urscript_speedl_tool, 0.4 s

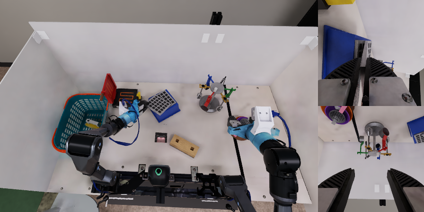R 327 595 283, 5 63 77, -100 2 5, 63. L -76 810 486, 60 31 74, 19 -95 24, 8. Camera 1077, -1 86 50, 100 1 0

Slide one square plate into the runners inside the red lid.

speedl(in_tool([0.000, 0.000, 0.000, 0.00, 0.00, 0.00]), a=5) # right
rq_move(85) # right
speedl(in_tool([0.000, -0.001, 0.001, 0.00, 0.01, 0.01]), a=5) # left
rq_move(255) # left
